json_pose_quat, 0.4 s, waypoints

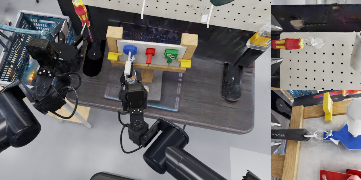R 516 123 158, 91 32 -28, 33 -94 -1, 27. L 555 281 337, 100 0 -6, 1 -100 3, 51. Camera 231 46 857, 32 7 -94, 21 -98 0
{"right": {"position": [0.516, 0.123, 0.158], "rotation": [0.105, -0.790, -0.129, -0.590], "gripper": 0.027}, "left": {"position": [0.555, 0.281, 0.337], "rotation": [0.009, 0.727, 0.013, 0.687], "gripper": 0.051}}

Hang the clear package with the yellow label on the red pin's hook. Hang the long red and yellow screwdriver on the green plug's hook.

{"right": {"position": [0.490, 0.113, 0.166], "rotation": [0.105, -0.790, -0.130, -0.590], "gripper": 0.028}, "left": {"position": [0.555, 0.281, 0.336]}}
